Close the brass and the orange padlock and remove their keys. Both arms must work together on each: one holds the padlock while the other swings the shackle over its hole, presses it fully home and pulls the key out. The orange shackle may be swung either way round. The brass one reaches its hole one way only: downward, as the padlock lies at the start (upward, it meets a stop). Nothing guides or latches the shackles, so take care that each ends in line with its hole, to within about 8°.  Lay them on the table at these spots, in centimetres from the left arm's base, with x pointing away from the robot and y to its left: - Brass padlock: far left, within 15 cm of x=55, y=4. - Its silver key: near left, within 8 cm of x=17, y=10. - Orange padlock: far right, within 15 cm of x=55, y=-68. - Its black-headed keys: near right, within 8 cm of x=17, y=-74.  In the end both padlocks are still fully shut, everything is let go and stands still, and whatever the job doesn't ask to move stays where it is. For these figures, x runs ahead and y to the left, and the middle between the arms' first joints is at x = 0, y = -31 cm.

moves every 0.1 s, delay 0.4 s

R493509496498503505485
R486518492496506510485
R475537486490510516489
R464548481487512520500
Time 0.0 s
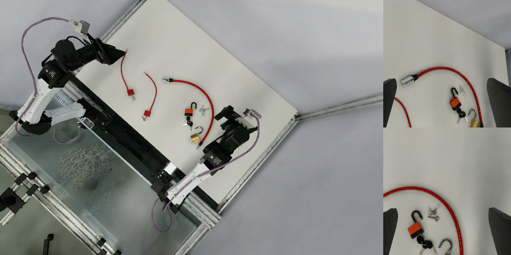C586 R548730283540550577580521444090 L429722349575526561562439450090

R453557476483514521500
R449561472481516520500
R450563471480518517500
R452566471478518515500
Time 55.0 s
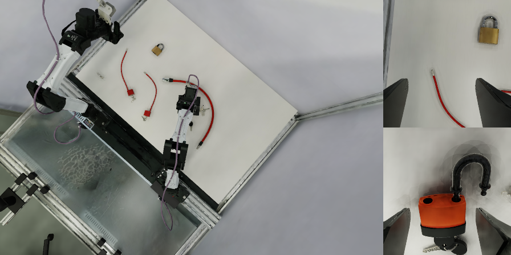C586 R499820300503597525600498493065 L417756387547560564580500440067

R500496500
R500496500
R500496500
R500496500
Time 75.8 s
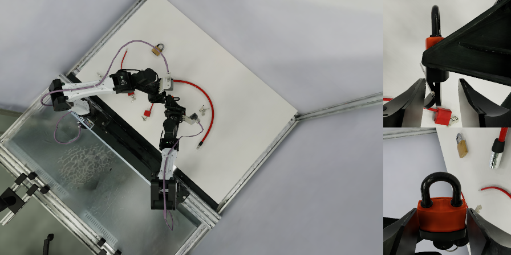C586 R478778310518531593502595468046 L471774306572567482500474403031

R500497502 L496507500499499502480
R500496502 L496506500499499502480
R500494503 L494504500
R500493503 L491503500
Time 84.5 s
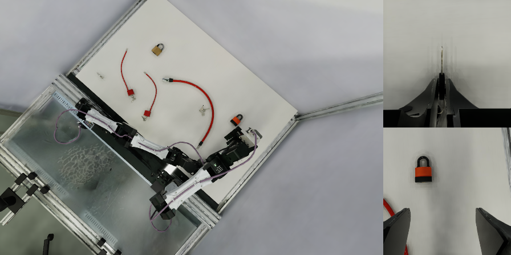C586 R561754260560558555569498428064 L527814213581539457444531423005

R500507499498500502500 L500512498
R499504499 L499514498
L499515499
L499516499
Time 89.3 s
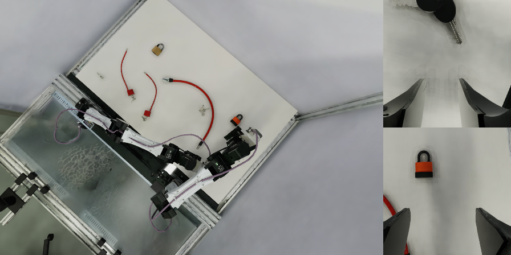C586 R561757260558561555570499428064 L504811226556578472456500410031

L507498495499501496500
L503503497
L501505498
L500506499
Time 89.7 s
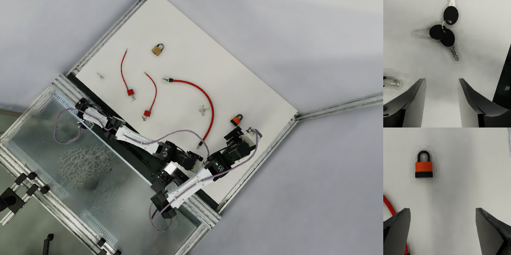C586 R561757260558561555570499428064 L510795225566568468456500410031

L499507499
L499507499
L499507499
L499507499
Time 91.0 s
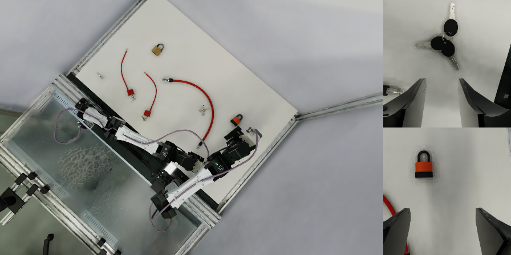C586 R561757260558561555570499428064 L511793224569565466456500410031

L498501501
L498501501
L498501500
L498501501
L499501501
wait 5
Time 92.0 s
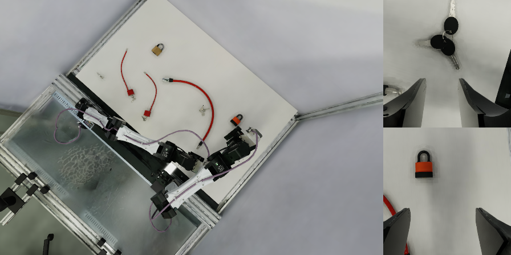C586 R561757260558561555570499428064 L511794224568565467456500410031

hold
hold
hold
hold
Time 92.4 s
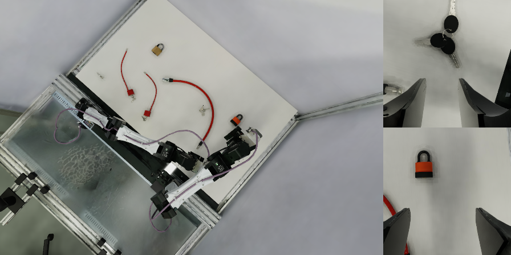C586 R561757260558561555570499428064 L511795224568566467456500410031

done
